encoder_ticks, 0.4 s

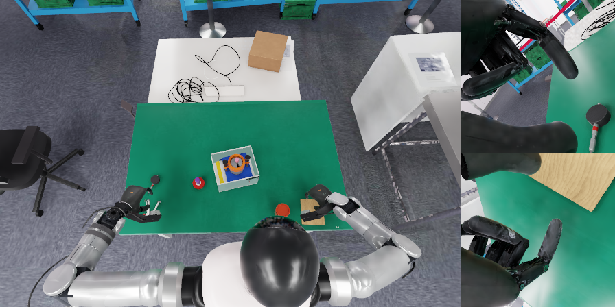R joints -23 -58 52 -93 38 20 -6, 321 -343 69, -7 -4 -100, 88 47 -8, 48, tips 35 126 121, 46 148 148, 30 99 79, 7 105 80, -18 110 73. L joints 7 78 -16 -102 -36 -1 -8, 335 436 193, 13 4 -99, -98 18 -12, 44, tips 83 -120 108, 92 -138 138, 48 -91 76, 27 -99 79, 11 -103 74. Camera 51 53 1287, 42 0 -91, -4 -100 -2
1786,1386,2634,985,2482,2273,1985,48,35,126,121,46,148,148,30,99,79,7,105,80,-18,110,73,2129,2939,1870,891,1634,2035,1954,44,83,-120,108,92,-138,138,48,-91,76,27,-99,79,11,-103,74

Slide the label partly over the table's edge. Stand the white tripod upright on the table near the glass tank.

1822,1392,2649,1081,2496,2208,1946,46,35,126,121,46,148,148,30,99,79,7,105,80,-18,110,73,2115,2799,1799,1152,1518,2164,1861,37,82,-121,106,92,-136,137,48,-91,76,27,-99,79,11,-103,74
